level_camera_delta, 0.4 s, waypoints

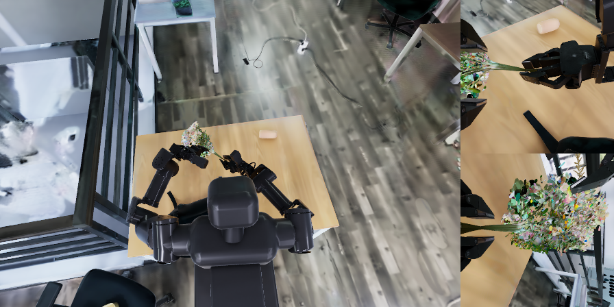R -60 1308 675, -70 41 58, 64 0 77, 23. L -161 1220 651, 47 82 32, -44 54 -72, 59. Camera 1469, -1 88 48, 100 1 0

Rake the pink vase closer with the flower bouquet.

R500500500500500500477 L481487485499495496501
